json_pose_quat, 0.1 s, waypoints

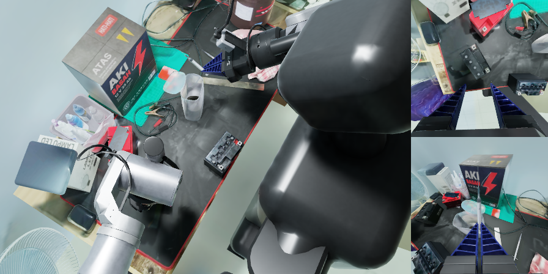R 354 -152 198, 74 44 -51, 45 -88 -10, 7. L 294 196 170, 14 -2 -99, -11 -99 0, 59. Camera 132 225 1010, 14 -25 -96, -86 -51 1
{"right": {"position": [0.354, -0.152, 0.198], "rotation": [0.159, -0.850, -0.179, -0.469], "gripper": 0.007}, "left": {"position": [0.294, 0.196, 0.170], "rotation": [0.005, 0.996, -0.056, 0.069], "gripper": 0.059}}

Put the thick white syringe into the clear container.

{"right": {"position": [0.350, -0.121, 0.209], "rotation": [0.198, -0.768, -0.245, -0.557], "gripper": 0.001}, "left": {"position": [0.294, 0.196, 0.169], "rotation": [0.003, 0.996, -0.060, 0.067], "gripper": 0.060}}
